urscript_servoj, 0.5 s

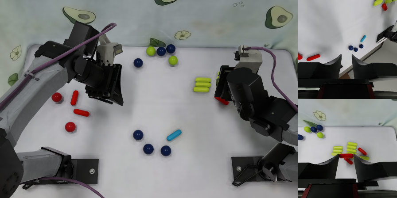R joints 41 58 28 -11 32 28, 256 -190 99, 83 2 -56, -1 -100 -4, 51. L joints -20 80 57 -54 29 -8, 193 145 118, 2 -52 -85, -29 -82 50, 35. Camera -52 54 819, 33 -1 -94, -1 -100 0
servoj([0.7124, 1.0081, 0.4871, -0.1946, 0.5555, 0.4811]) # right
rq_move(105) # right
servoj([-0.3569, 1.3946, 0.9995, -0.9450, 0.5051, -0.1347]) # left
rq_move(152) # left

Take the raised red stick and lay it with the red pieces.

servoj([0.7695, 0.9458, 0.3604, 0.1960, -0.1360, -0.0658]) # right
rq_move(224) # right
servoj([-0.5072, 1.6830, 1.1718, -0.6466, 0.9303, -0.4018]) # left
